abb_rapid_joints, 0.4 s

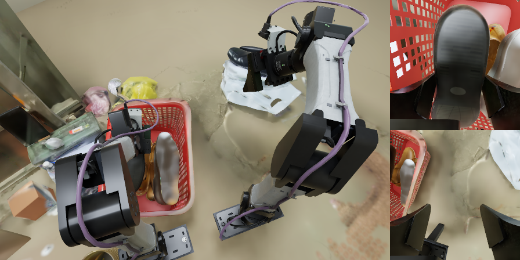R joints -36 92 91 -66 -36 -35, 322 -283 416, 60 28 -75, 18 -96 -22, 86. L joints -2 99 43 0 0 15, 359 147 187, 57 -2 -82, -25 -96 -15, 74. Camera -18 35 895, 46 -16 -88, -33 -95 0
T_ROB_R: MoveAbsJ [-35.9,92.3,91.3,-66.0,-35.7,-34.8], vmax, fine, tool0;
T_ROB_R: g_MoveTo 86.3;
T_ROB_L: MoveAbsJ [-1.8,99.2,43.4,0.2,-0.1,15.1], vmax, fine, tool0;
T_ROB_L: g_MoveTo 73.7;

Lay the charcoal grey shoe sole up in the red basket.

T_ROB_R: g_MoveTo 86.7;
T_ROB_L: MoveAbsJ [-2.4,102.9,42.1,0.3,-2.8,13.3], vmax, fine, tool0;
T_ROB_L: g_MoveTo 33.4;
